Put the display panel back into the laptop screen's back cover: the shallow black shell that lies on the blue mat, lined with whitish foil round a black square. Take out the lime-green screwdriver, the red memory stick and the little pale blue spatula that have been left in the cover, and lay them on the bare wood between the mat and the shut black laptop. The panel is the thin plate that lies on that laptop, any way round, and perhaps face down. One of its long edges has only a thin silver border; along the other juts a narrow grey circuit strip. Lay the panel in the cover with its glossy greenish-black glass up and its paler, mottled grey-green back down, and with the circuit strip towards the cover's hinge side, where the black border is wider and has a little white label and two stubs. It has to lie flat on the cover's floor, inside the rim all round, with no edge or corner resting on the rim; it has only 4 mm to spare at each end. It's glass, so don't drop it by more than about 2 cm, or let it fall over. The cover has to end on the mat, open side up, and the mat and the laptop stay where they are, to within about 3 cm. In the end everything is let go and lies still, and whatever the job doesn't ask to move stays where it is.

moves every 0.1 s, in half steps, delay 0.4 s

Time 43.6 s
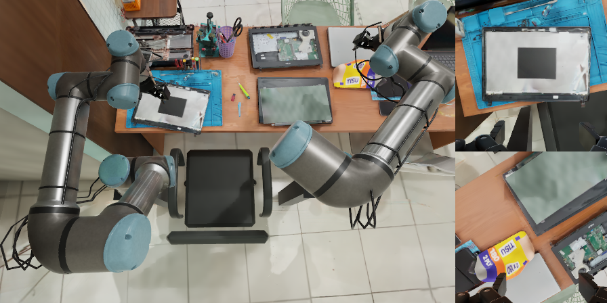C573 R628712404500595531419482555088 L433722365500600500598500480087

R490672467472578512500
R486660462473574509500
R482646460474568506500
R481632458478562504500
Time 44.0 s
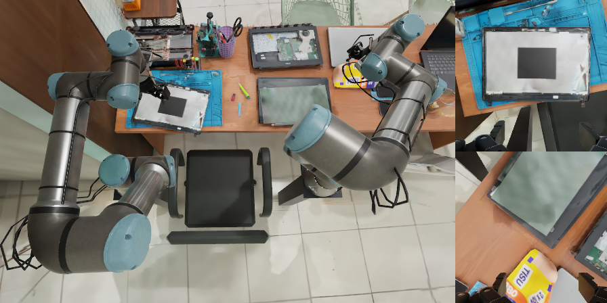C573 R630735403499598519444484581088 L433722365500600500598500480087

R482614460479554504500
R483596461483546502500
R486576467487538500500
R488554477490528498500
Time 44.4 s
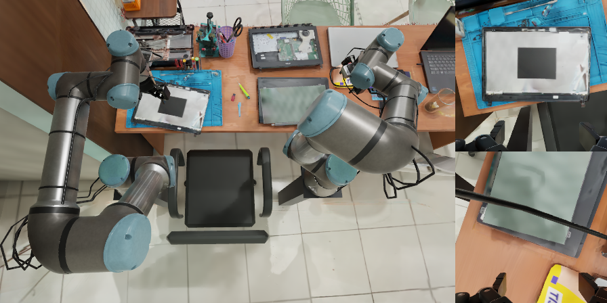C573 R628754398499600508471492595088 L433722365500600500598500480087

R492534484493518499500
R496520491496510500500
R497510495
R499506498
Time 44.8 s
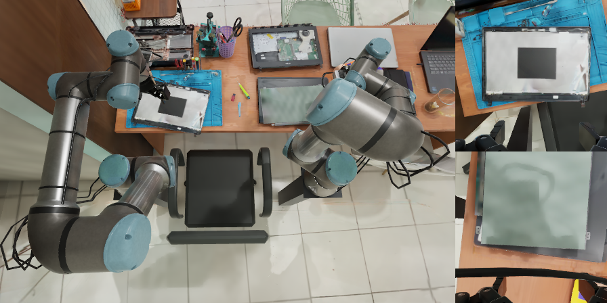C573 R626765394500600502490498599088 L433722365500600500598500480087

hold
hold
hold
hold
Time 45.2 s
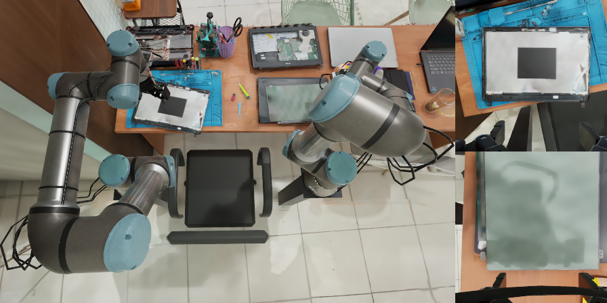C573 R626767393500600500494500600088 L433722365500600500598500480087

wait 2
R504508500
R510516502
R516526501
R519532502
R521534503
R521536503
